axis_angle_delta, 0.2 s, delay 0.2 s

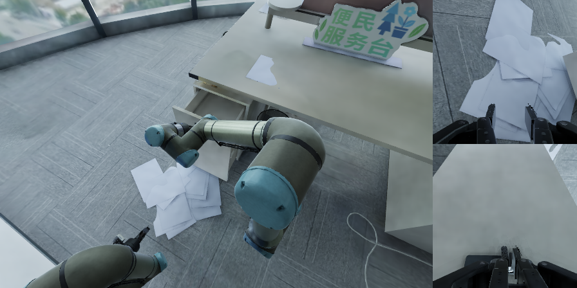R 518 -398 606, 7 -71 -70, 99 10 -1, 9. L 511 120 235, 21 -57 -79, -19 -82 54, 40. Camera 114 -1 1365, 30 -43 -85, -83 -56 0

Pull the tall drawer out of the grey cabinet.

right position: -0.3 2.9 0.0; rotation: 0.68 0.18 0.72 0.2; gripper: 0.0
left position: 0.0 0.0 0.0; gripper: 4.0
